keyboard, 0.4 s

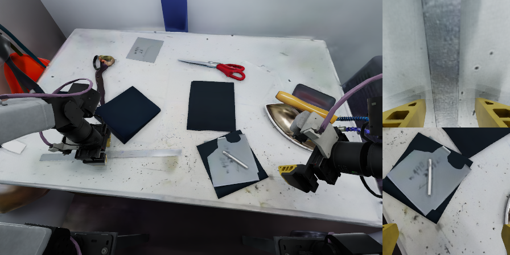R 227 403 154, -45 80 41, 61 -6 79, 94. L -282 538 211, 0 100 0, -3 0 100, 45. Camera 555, -2 88 48, 100 2 0

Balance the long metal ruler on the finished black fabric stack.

L> f5 w1
